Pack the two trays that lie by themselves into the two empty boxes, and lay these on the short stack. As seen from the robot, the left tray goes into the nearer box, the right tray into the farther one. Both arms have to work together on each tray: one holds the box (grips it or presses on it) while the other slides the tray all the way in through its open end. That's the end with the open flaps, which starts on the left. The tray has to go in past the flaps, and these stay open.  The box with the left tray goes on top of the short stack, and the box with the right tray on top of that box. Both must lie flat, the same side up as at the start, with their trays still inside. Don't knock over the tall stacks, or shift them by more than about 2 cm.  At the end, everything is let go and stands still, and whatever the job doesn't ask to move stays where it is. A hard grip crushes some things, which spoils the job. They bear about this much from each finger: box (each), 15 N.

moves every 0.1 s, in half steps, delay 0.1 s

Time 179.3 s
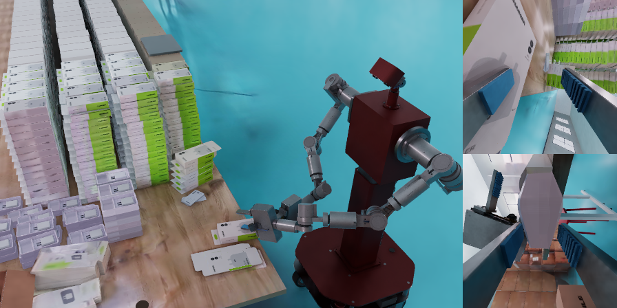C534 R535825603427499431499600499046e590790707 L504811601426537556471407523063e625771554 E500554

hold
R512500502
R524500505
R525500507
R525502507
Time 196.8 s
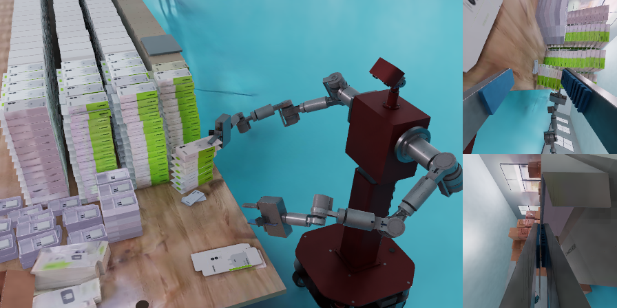C534 R472780692456497410497600498001e568775773 L510785579426538556470408523063e631760534 E500554

R500502500500500500510
hold
hold
hold
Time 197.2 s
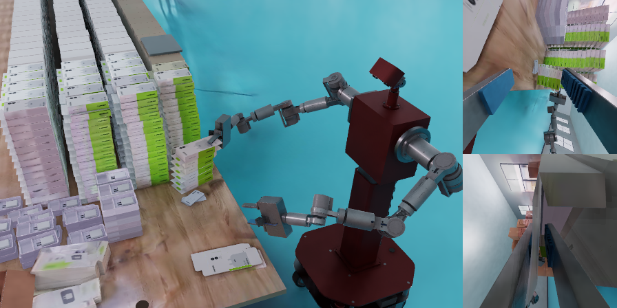C534 R472781692456497410497600498011e568775773 L510785579426538556470408523063e631760534 E500554

hold
R500500500500500500509
R500500500500500500509
R510500506500500500505
R520500514
R521500517
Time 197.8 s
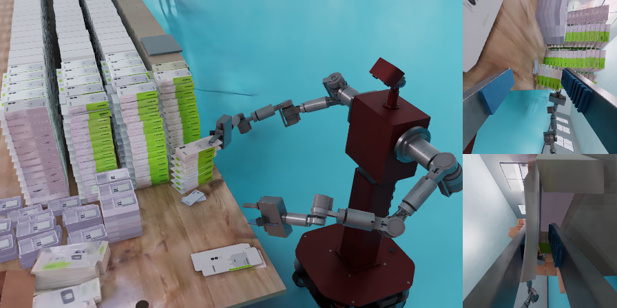C534 R474781693457497410498600497021e569776774 L510785579426538556470408523063e631760534 E500554

R521502517
R521502517
R513500511
R514500509
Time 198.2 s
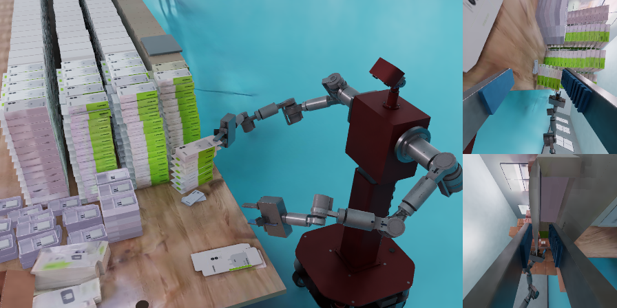C534 R478781696456497410498600497022e573776781 L510785579426538556470408523063e631760534 E500554

R521500512
R522502515
R520502514
R519500512
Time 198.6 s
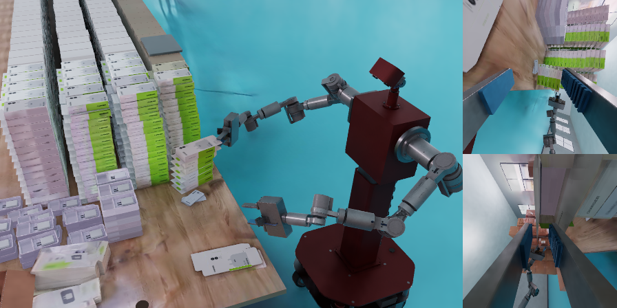C534 R482781698456497410498600497022e577777785 L510785579426538556470408523063e631760534 E500554

R517500511
R515500510
R510500506
R509498499500500500508
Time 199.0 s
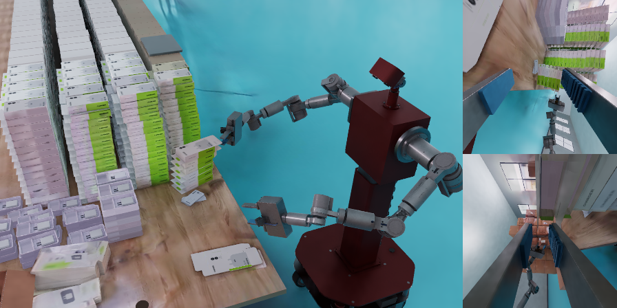C534 R486781700456497410498600498022e580777788 L510785579426538556470408523063e631760534 E500554

R512498496500500500508
R511498498
R511498498
R510498497
